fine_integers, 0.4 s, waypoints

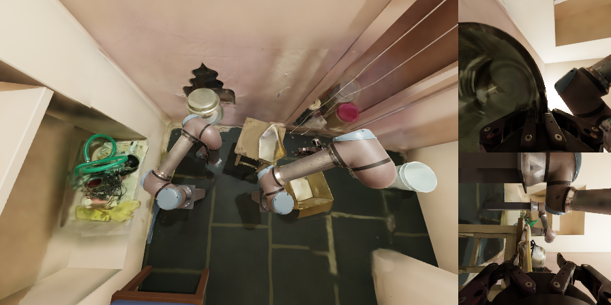R 341 -474 212, 4 100 0, 1 0 100, 88. L 529 177 235, 32 2 95, -95 -3 32, 7. Camera 71 -22 1146, 25 2 -97, 4 -100 -1
34072,-47418,21219,560,21995,22073,8757,52946,17685,23468,2459,2669,15869,746

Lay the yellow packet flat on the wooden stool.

34072,-47424,21224,545,22016,22044,8758,47845,18671,9634,3095,3496,14070,0
